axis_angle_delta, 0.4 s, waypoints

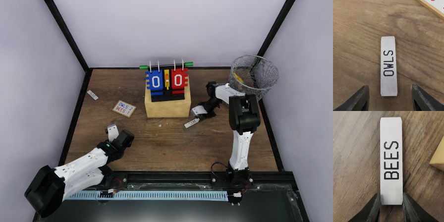R 342 -176 23, -17 40 -90, 88 47 4, 24. L 205 283 48, 63 29 -72, 40 -91 -2, 43. Camera -172 3 959, 52 1 -86, 0 -100 -1

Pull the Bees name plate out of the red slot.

right position: -1.8 0.0 -0.6; rotation: 0.00 0.99 0.13 3.6; gripper: 2.0
left position: 0.0 0.0 0.0; rotation: 0.50 0.16 0.85 0.1; gripper: 4.4
